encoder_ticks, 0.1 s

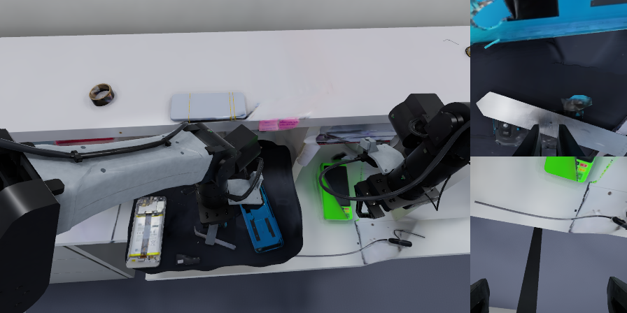R joints -1 84 58 -65 0 -13, 237 -315 102, -1 0 -100, 21 -98 0, 82. L joints -47 123 88 -55 0 35, 272 14 25, 1 -2 -100, -99 -14 0, 14. Camera 55 -1 570, 56 -6 -83, -6 -100 3
2038,3007,2712,1309,2049,1902,82,1511,3444,3054,1424,2050,2445,14

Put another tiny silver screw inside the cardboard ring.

2038,3007,2712,1309,2049,1902,81,1510,3453,3053,1428,2051,2445,13
